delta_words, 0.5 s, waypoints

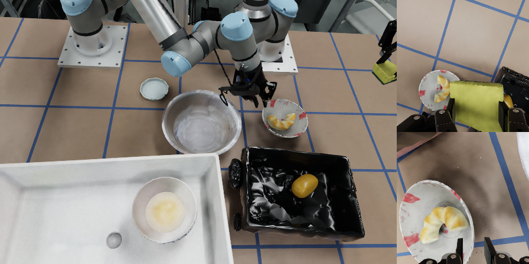R 259 703 528, 44 88 -15, -83 47 29, 28. L 484 432 439, 0 100 0, 36 0 -93, 47. Camera 798, 5 86 50, 100 -6 0

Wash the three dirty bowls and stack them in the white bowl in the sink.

R right 22 down 47 near 4 tipaway 0 open 1 L right 0 close 40
